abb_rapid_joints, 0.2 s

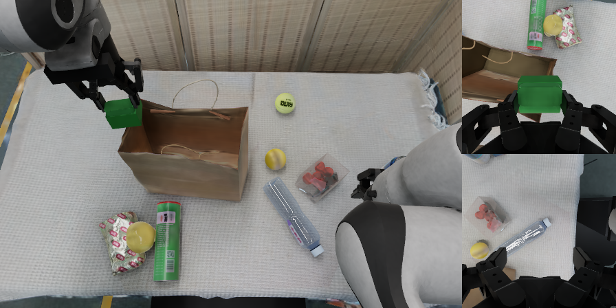R joints -1 -41 0 -153 0 113 45, 331 -259 310, 0 1 -100, -100 3 0, 85. L joints 3 4 -6 -100 -4 94 125, 540 209 378, -17 -6 -98, -14 99 -3, 52. Camera 209 -13 906, 39 0 -92, 1 -100 1
T_ROB_R: MoveAbsJ [-0.9,-40.7,-0.2,-153.4,0.1,112.7,45.1], vmax, fine, tool0;
T_ROB_R: g_MoveTo 84.9;
T_ROB_L: MoveAbsJ [3.3,3.9,-5.7,-100.0,-3.6,94.4,124.9], vmax, fine, tool0;
T_ROB_L: g_MoveTo 51.9;

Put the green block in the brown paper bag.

T_ROB_L: MoveAbsJ [-0.3,4.8,-8.9,-98.4,-0.3,91.9,128.3], vmax, fine, tool0;
T_ROB_L: g_MoveTo 12.0;
